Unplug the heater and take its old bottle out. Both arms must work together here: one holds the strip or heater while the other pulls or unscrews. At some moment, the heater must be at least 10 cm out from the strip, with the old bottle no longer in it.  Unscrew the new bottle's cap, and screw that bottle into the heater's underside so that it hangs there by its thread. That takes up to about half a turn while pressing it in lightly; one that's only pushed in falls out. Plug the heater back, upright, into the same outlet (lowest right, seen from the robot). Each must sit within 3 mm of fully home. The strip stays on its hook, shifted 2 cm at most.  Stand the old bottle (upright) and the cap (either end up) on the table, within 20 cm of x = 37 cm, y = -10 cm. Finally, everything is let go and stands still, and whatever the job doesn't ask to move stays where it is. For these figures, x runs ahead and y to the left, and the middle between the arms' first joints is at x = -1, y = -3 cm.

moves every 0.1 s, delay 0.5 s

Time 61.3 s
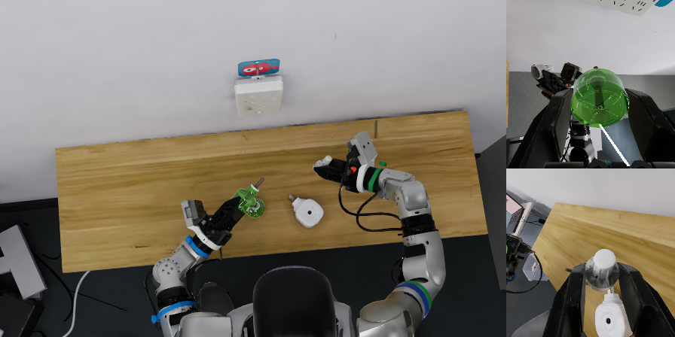C577 R527831328418545535557561555027e571799270 L488815309567469568467406489044e459816241

R525531502515508479490
R523531502514508480490
R518521502510506486490
R517519501507504490490
R515519500505503492490
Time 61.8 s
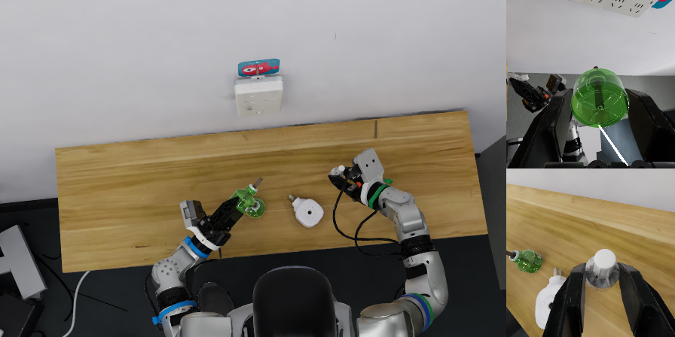C577 R537846328437557552576532557027e572804262 L487815309566469568467406489044e460816241

R514522499504503493490
R513519498503502494490
R512513499502501495490
R510510499502501496490
R508510499501501497490
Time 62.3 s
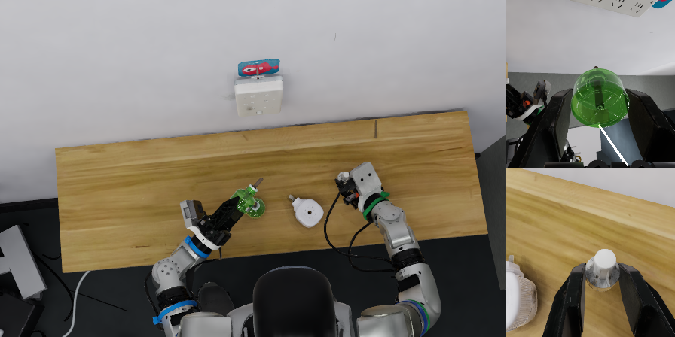C577 R542856328452559565584509554027e570808257 L487815309566469568467406489044e460816241

R507511498501501497490
R507510498
R507511498
R507510498
R507507498
